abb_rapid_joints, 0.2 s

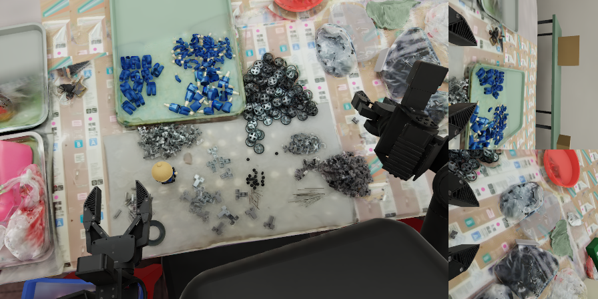R joints 16 -1 -27 -141 -61 79 -52, 362 -350 136, 60 -25 -76, -44 -89 -5, 52. L joints -5 74 -86 -128 24 -33 71, 278 225 177, 96 -5 -26, -5 -100 1, 78. Camera 157 35 853, 22 -4 -97, -20 -98 0
T_ROB_R: MoveAbsJ [15.6,-0.7,-26.7,-141.4,-61.4,78.7,-51.8], vmax, fine, tool0;
T_ROB_R: g_MoveTo 52.4;
T_ROB_L: MoveAbsJ [-5.2,74.4,-86.2,-127.9,24.4,-33.1,71.3], vmax, fine, tool0;
T_ROB_L: g_MoveTo 77.6;

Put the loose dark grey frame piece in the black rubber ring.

T_ROB_R: MoveAbsJ [14.9,-0.5,-24.9,-138.8,-63.5,76.2,-57.2], vmax, fine, tool0;
T_ROB_R: g_MoveTo 51.9;
T_ROB_L: MoveAbsJ [-5.6,79.8,-86.3,-130.1,26.3,-35.6,68.0], vmax, fine, tool0;
T_ROB_L: g_MoveTo 78.4;
